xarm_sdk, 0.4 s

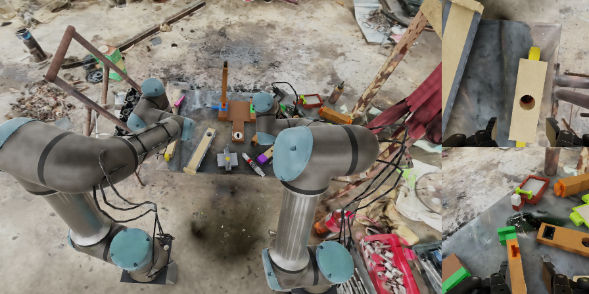R 659 -199 111, 51 -38 -77, -70 -71 -12, 46. L 525 291 88, 10 -5 -99, -6 100 -5, 64. Camera -135 47 1015, 54 1 -84, 6 -100 2
right.set_servo_cartesian([658.8, -199.0, 111.2, -171.5, -38.9, -50.1])
right.set_gripper_position(449)
left.set_servo_cartesian([525.5, 291.2, 87.5, -176.9, 5.7, -176.0])
left.set_gripper_position(625)

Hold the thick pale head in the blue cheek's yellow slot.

right.set_servo_cartesian([678.2, -195.1, 75.3, -180.3, -42.0, -35.0])
right.set_gripper_position(443)
left.set_servo_cartesian([508.5, 299.1, 78.8, -180.1, 9.0, -184.1])
left.set_gripper_position(624)
